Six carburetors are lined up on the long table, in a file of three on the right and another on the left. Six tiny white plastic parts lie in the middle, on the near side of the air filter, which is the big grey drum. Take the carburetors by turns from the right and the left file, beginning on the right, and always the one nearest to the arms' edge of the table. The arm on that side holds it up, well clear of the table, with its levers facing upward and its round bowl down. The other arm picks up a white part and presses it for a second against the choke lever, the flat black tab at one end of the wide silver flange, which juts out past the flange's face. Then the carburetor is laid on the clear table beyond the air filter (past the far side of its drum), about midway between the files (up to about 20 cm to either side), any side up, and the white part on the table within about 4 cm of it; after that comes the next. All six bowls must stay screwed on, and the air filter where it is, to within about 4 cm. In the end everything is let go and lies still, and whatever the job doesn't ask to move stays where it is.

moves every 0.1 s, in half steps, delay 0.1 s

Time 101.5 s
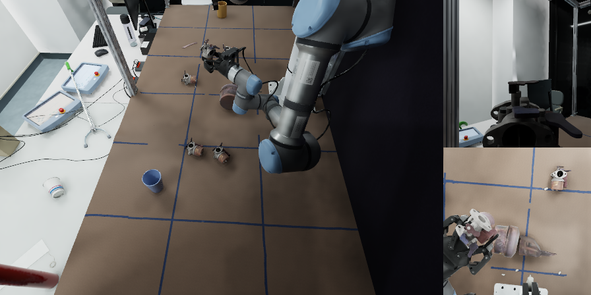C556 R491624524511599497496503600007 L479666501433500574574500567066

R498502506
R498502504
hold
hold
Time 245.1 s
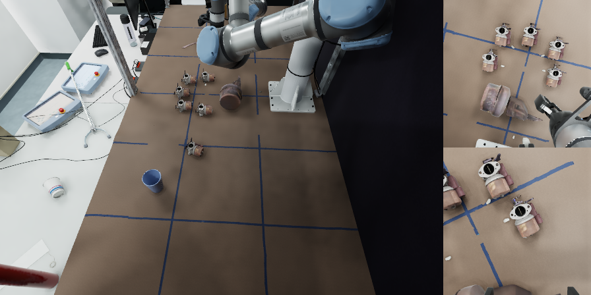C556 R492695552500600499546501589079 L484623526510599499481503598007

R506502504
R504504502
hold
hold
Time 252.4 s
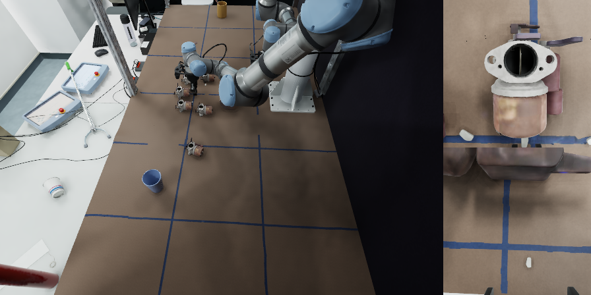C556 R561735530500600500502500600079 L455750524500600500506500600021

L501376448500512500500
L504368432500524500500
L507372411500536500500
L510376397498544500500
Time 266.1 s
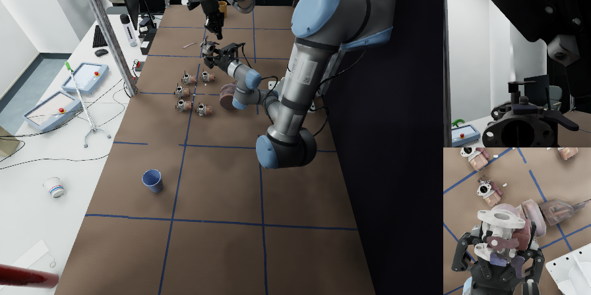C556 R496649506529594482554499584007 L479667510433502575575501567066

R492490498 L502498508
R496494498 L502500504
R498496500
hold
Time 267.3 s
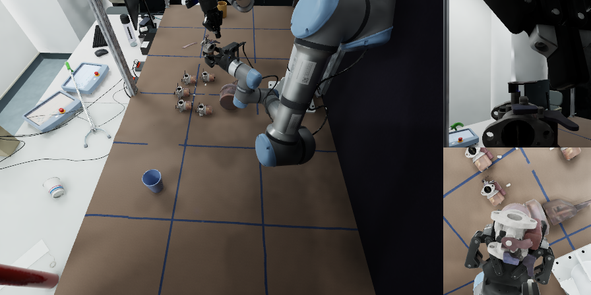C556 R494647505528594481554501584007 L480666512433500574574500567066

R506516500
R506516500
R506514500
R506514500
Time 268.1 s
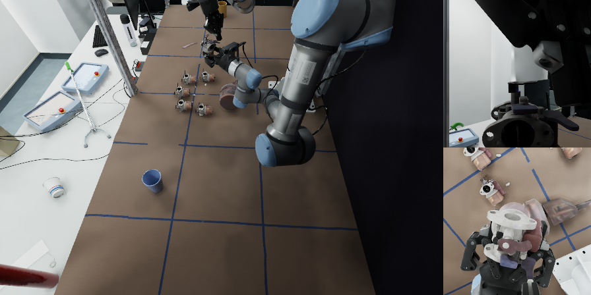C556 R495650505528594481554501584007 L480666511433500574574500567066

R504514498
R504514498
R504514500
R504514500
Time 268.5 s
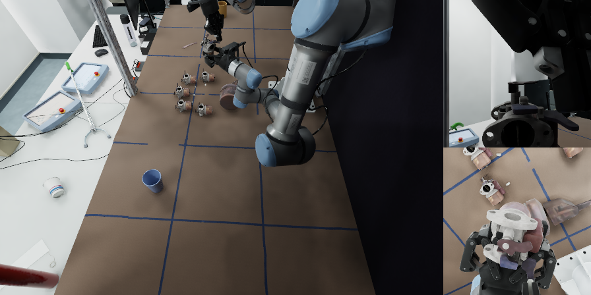C556 R496651504528594481554501584007 L480666511433500574574500567066

R504514500
R504514500
R504512500
R504510500
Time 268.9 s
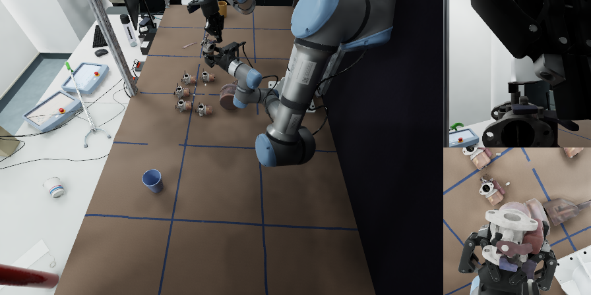C556 R496652504528594481554501584007 L480666511433500574574500567066

R504508500
R504508502
R502508502
R502506502
R500506502
R500506502
R500506502
R500504502
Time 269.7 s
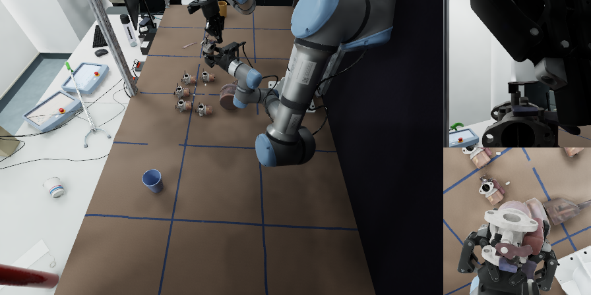C556 R496652504528594481554501584007 L480666511433500574574500567066

R500504502
R500504502
R500504502
R500504502
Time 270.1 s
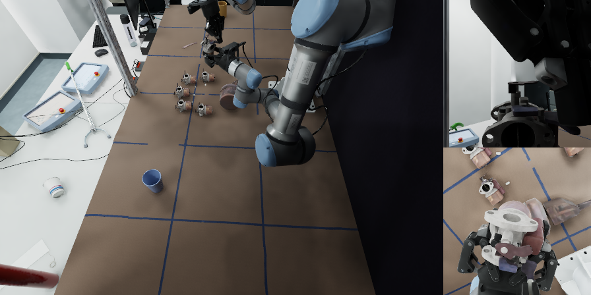C556 R496652504528594481554501584007 L480666511433500574574500567066

R500504502
R500504502
R500504502
R500504502
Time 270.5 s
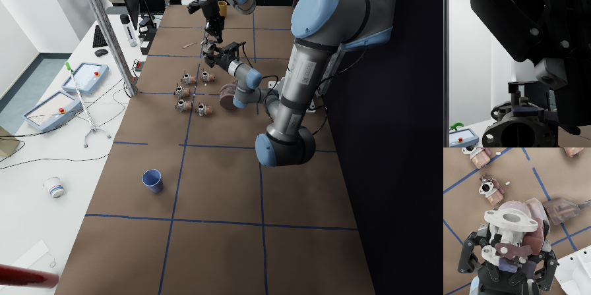C556 R496652504528594481554501584007 L480666511433500574574500567066

R500504502
R500504502
R500504502
R500486508
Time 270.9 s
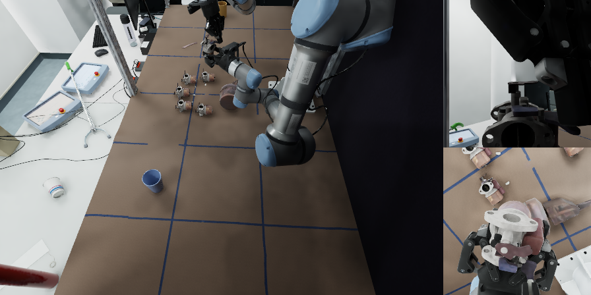C556 R496652504528594481554501584007 L480666511433500574574500567066

R499466514
R494436540502490506493
R489406563501480516493
R485394587503470524493
R482388607504462530493
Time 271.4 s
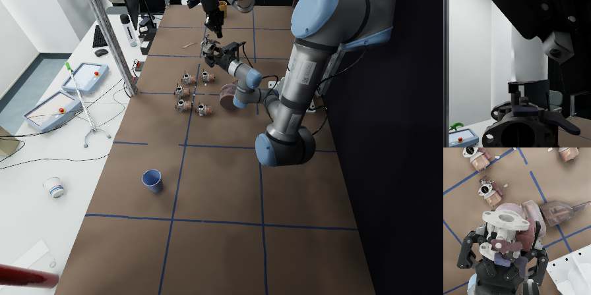C556 R496646508527595483551501586007 L480666511433500574574500567066

R479392621506458532493
R477394631508454532493
R479406627510456530493
R481414619511460525493
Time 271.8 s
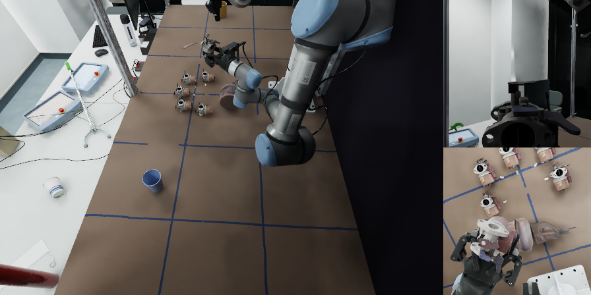C556 R493633522517598488536505593007 L480666511433500574574500567066

R487438587509470520493
R491460559507480512493
R496476532502490506493
R497488516502496504493
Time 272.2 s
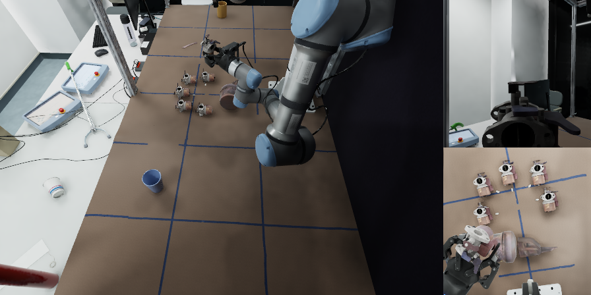C556 R491625533510599494522504597007 L480666511433500574574500567066

R498492508
R498496504
hold
hold
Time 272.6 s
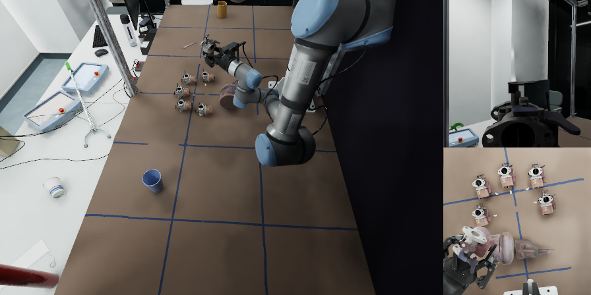C556 R491624535509599495521503598007 L480666511433500574574500567066

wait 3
L498506504498502498490
L497518516494502494490
L492540535489504489490
L487568555483506483490
L480598575475508475490
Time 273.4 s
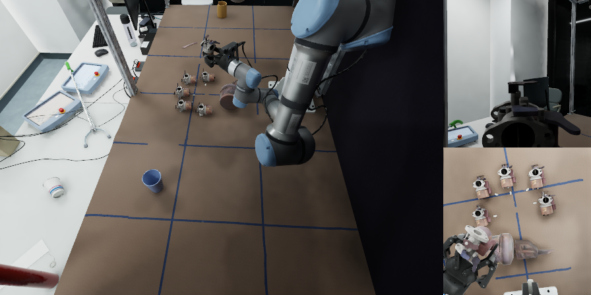C556 R491624535508600495521503598007 L479668513434503575575500567066

L473626590468508466490
L467654596461508456490
L465676598457504446490
L463696592452500439490
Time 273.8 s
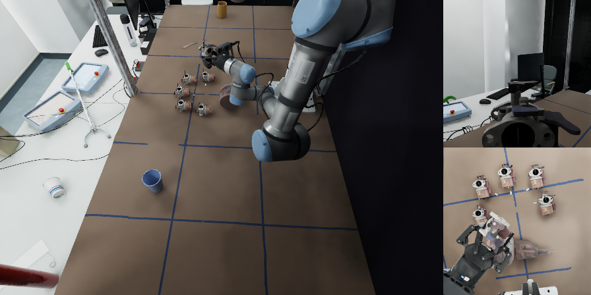C556 R491624535508600495521503598007 L476682523438520575577498564066

L462708580450494431490
L465714562448488423490
L470712544445480419490
L477704521445472413490
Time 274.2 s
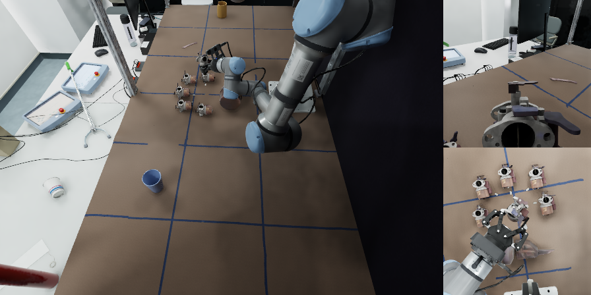C556 R491624535508600495521503598007 L472707533447551567574490566066

L484690503445464413490
L493668484445456411490
L504644470447450413490
L514616461449444417490
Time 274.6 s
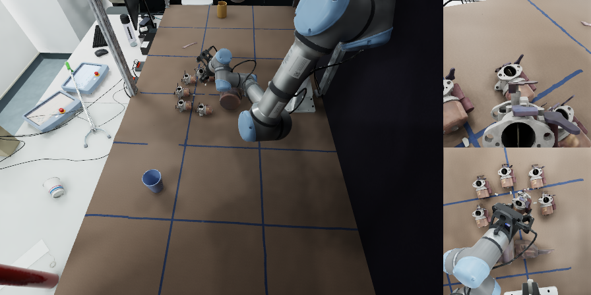C556 R491624535508600495521503598007 L470730535464581546560483578066

L522590455452442423490
L527564454454440428490
L530542456458442436490
L530524462461446444490
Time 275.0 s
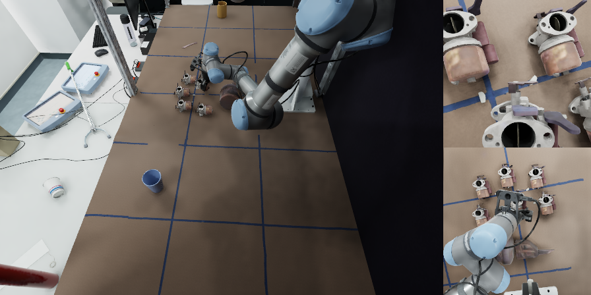C556 R491624535508599495521503598007 L472743529486597521534485593066

L528510468467452454490
L525502477474460463490
L519498483480470473490
L514496491487480483490
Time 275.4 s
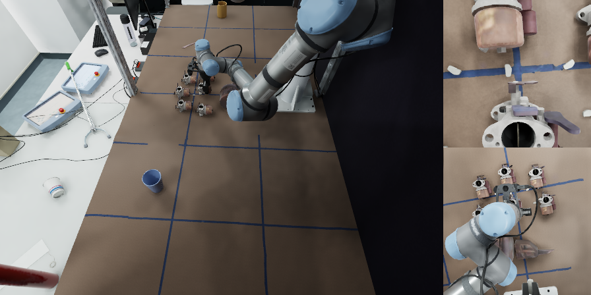C556 R491624535509599495521503598007 L475745525504600506512494599066

L508496496493488490490
L504498500496494494490
hold
hold
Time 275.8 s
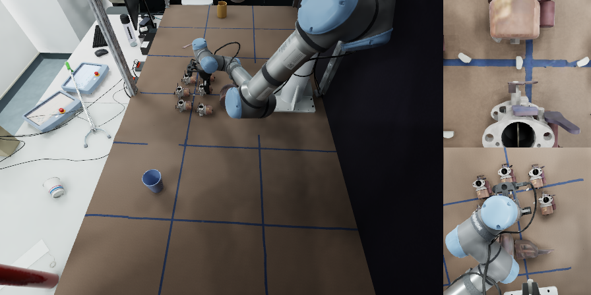C556 R491624535509599495521503598007 L476745524509600502505497600066

hold
hold
hold
hold
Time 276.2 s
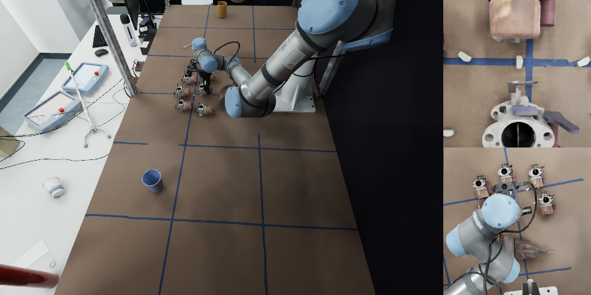C556 R491624535509599495521503598007 L476745524510600502504498600066

L500510500
L500526498
L500536500
L502532500
L504524502
L504514502
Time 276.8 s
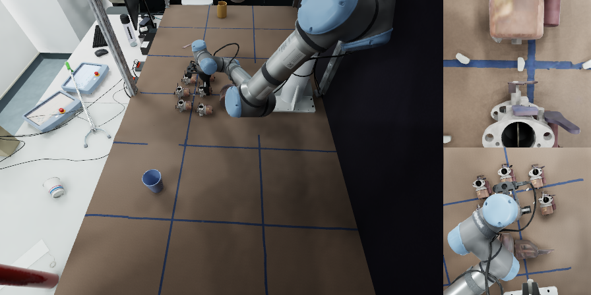C556 R491624535509599495521503598007 L476748524509600502504498600066

L504508502
L504504502
L504504502
hold
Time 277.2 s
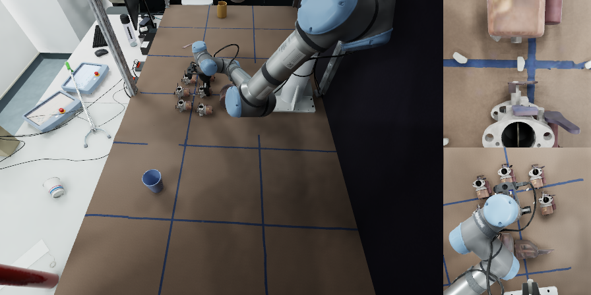C556 R491624535509599495521503598007 L476749524509600502505498600066

hold
hold
hold
hold
L500498498500500500514
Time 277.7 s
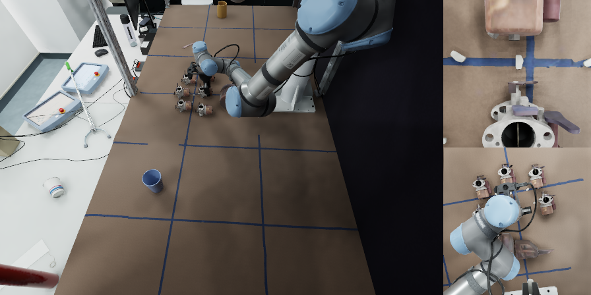C556 R491624535509599495521503598007 L477750524509600502505498600066

L500498498500500500512
L500476496500500500512
L500454494500500500512
L501412476500500502511
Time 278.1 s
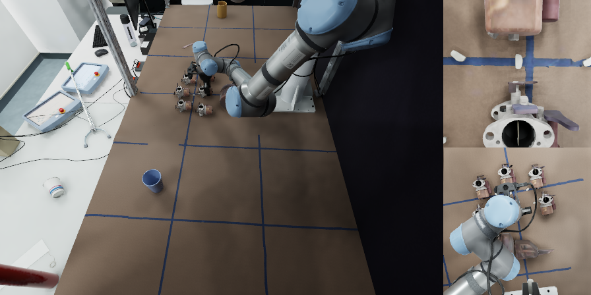C556 R491624535509599495521503598007 L477749524509600502505498600073

L500378460
L503356438498500504500
L506346420
L506346401498500504500
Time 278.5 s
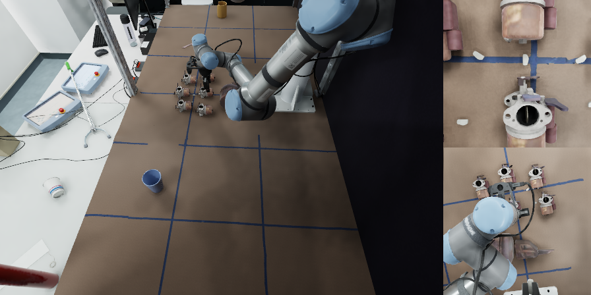C556 R491624535509599495521503598007 L477736521508600502505498600078

L505384418
L507386409498500504500
L508388401
L510382387498500504500
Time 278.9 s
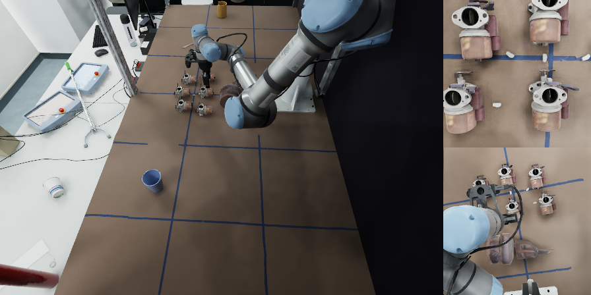C556 R491624535509599495521503598007 L478720510507600501505499600078

L511376373
L510374363498500504500
L508404393
L510406389
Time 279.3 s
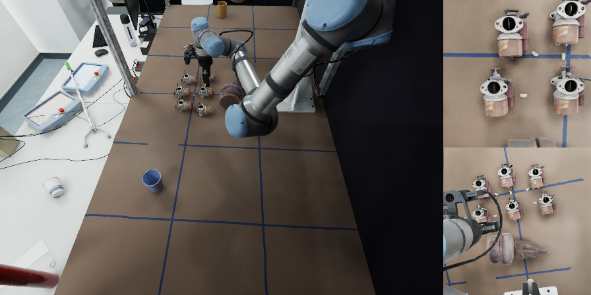C556 R491624535509600495521503598007 L479705496505600500505499600078

L511406383498500504500
L511400369
L512394357498500504500
L514392351500500504500
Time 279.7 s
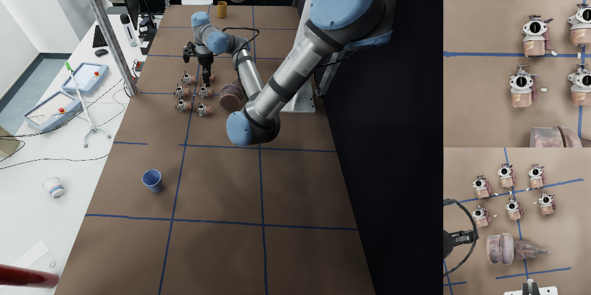C556 R491624535509600495521503598007 L480694482504600500505500600078

L511416383
L511416381500500504500
L511416377
L512408365500498504500
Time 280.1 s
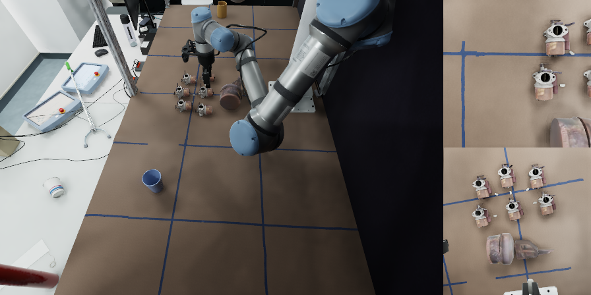C556 R491624535509600495521503598007 L482683467502600500505500600078

L512410365
L513414369500498504500
L509438403
L506460436
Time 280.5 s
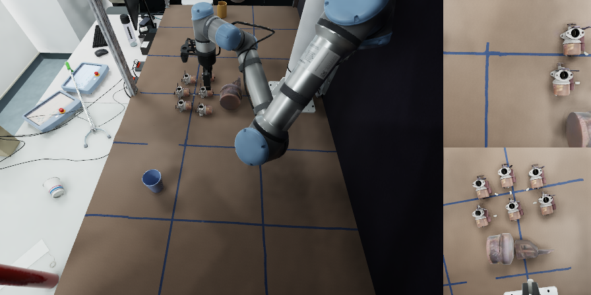C556 R491624535508600495521503598007 L483672451501600500505500600078

L504478464
L501488482
L499494490
L500498496
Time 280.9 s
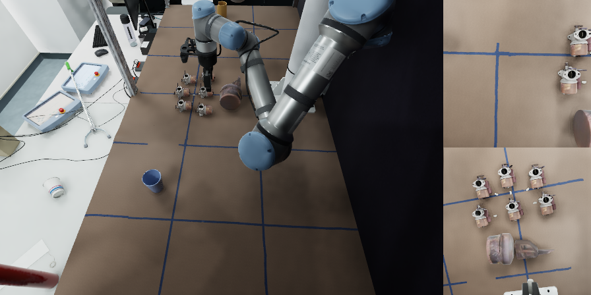C556 R491624535508600495521503598007 L484668445500600500505500600078

hold
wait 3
R498506498500496500493
R488526493500490500493
R473556487500480502493
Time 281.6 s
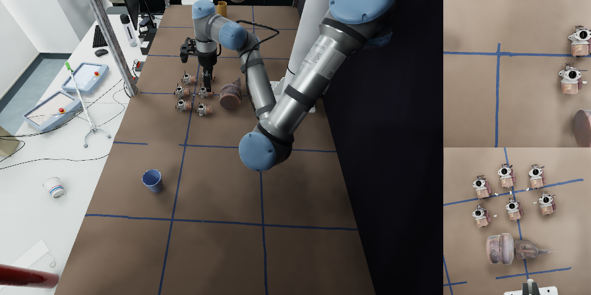C556 R491624535508600495521503598007 L484668444500600500504500600078

R455596478500468502493
R440638473500456504493
R430680468502446504493
R426722466502436506493
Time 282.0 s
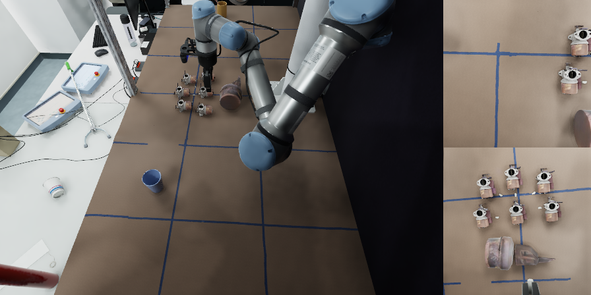C556 R486634532508600496509504600007 L484668445500600500504500600078

R428758470502428506493
R447710477500442504493
R455732484500438504493
R467754490500432504493
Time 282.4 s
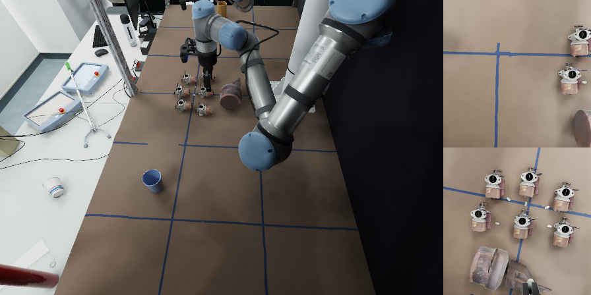C556 R477661529506600498482503598007 L484668445500600500504500600078

R478706495500446504493
R486736503500438504493
R497758512500434506493
R501708512500448504493
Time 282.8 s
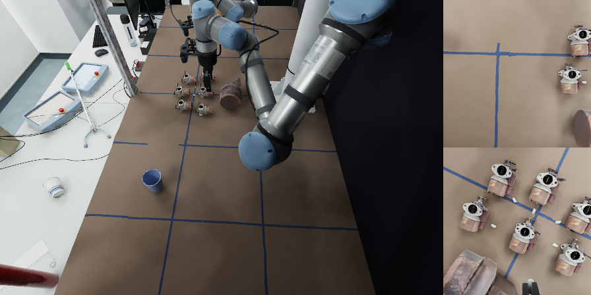C556 R474688528505600500458502591007 L484668445500600500505500600078

R513730521500442504493
R524738529500442504493
R536750538498438504493
R532698534498452504493
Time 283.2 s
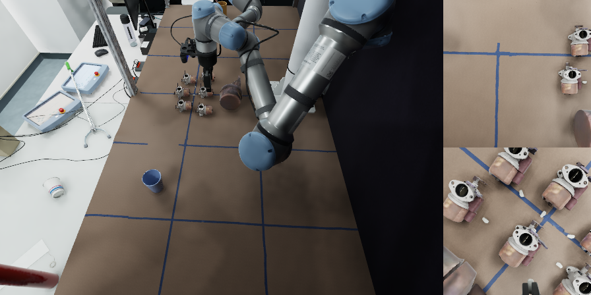C556 R475716530503600500437502578007 L484668445500600500504500600078

R536686538498454504493
R538666540500458504493
R538648538500462504493
R532618532500470502493
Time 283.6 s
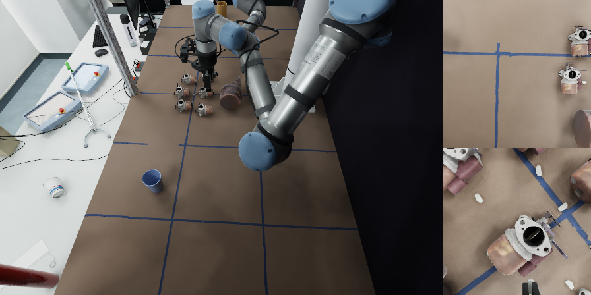C556 R479739534501600500423501564007 L484668445500600500504500600078

R523580523500480502493
R515548515500488500493
R508526508500494500493
R506514504
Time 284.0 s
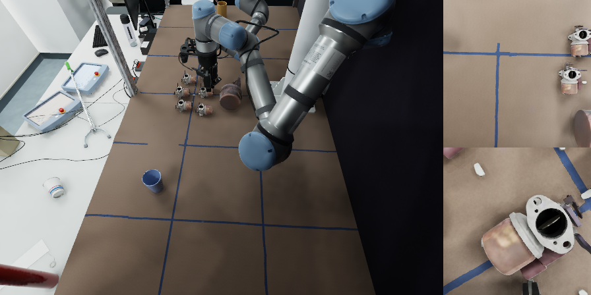C556 R482750537500600500417500556007 L484668445500600500504500600078

R504508502
R502506502
R502504502
hold
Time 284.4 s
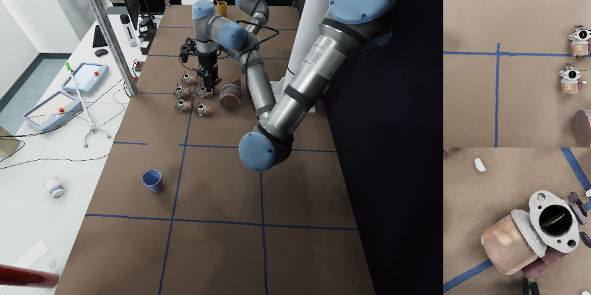C556 R482751538500600500416500555007 L484668445500600500504500600078

hold
hold
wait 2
R500498500500500500525
R500498500500500500525
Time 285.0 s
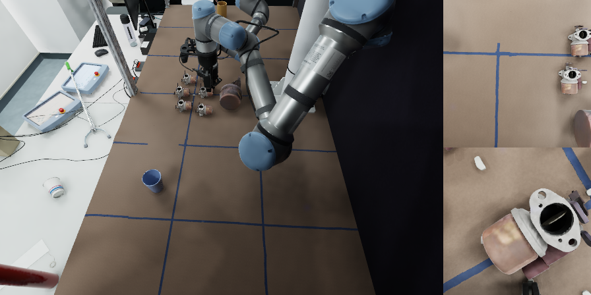C556 R482752538500600500416500555007 L484668445500600500504500600078

R500476502500500500525
R500452504500500500525
R503410520500500500517
R502376536502498500500
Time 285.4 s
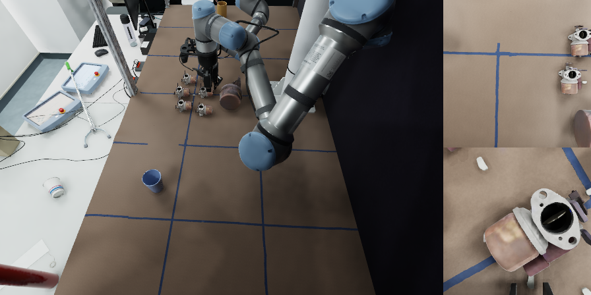C556 R483749538500600500416500555032 L484668445500600500504500600078

R507354560
R510344578
R515344595504498500500
R512382579
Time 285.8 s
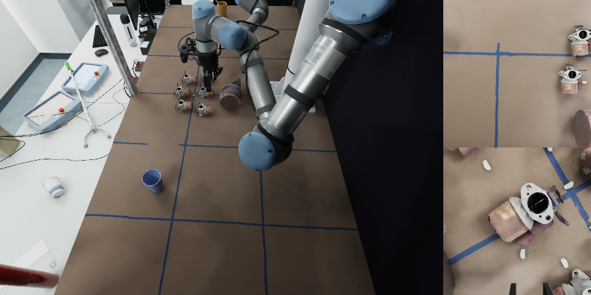C556 R483734544500600501416500554032 L484668445500600500504500600078

R515384587
R515386595
R518380609
R521374623
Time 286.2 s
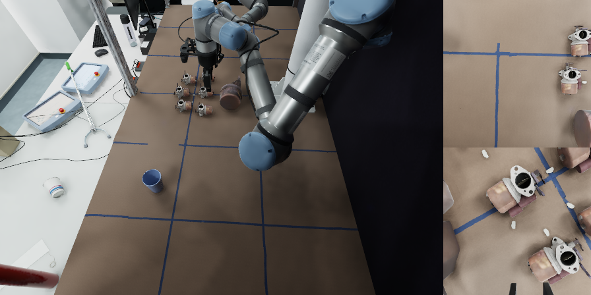C556 R485719555501600502416499554032 L484668445500600500504500600078

R521372633
R518402603
R518404607
R520404613
